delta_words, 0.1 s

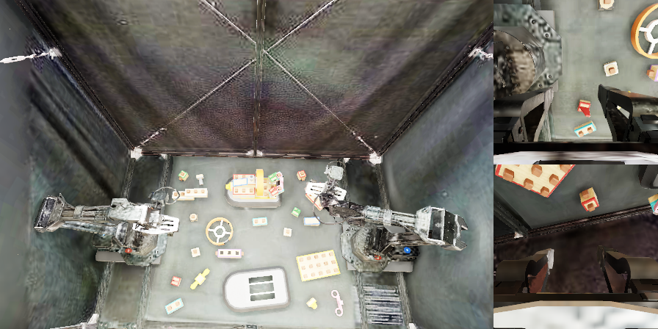R 297 1057 437, 2 67 74, -97 -15 16, 53. L -309 1029 226, 0 100 -1, 100 0 -4, 53. Camera 1228, 0 90 44, 100 0 0

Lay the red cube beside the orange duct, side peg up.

R left 12 down 7 away 33 tipaway 6 ccw 5 tipright 1 L right 0
